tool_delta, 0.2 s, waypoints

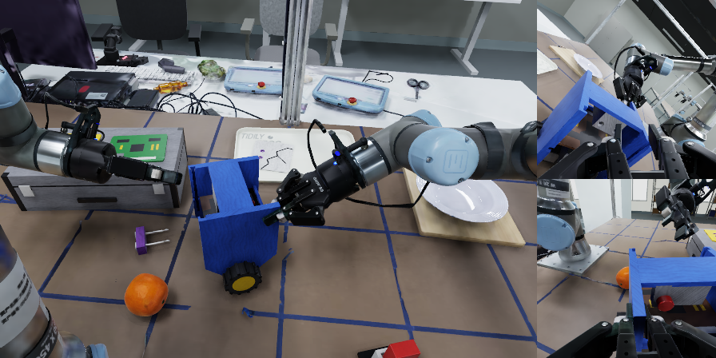R 20 463 435, -85 46 -25, -28 1 96, 13. L -155 411 473, 98 14 -11, 2 -69 -72, 36. Camera 642, 3 65 76, 100 -4 0

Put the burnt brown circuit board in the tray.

R500500500500500500487 L451457510495510454499
